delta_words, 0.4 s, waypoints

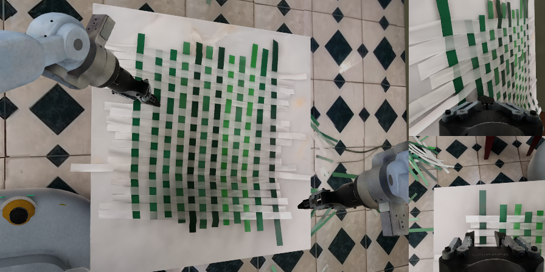R 596 703 -147, -1 95 -31, -100 1 7, 35. L 278 840 90, 78 57 -27, 54 -82 -18, 0. Camera 849, 43 90 2, 90 -43 0

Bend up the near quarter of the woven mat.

R right 13 up 19 away 5 tipaway 0 open 20 L left 5 up 20 away 3 tipaway 0
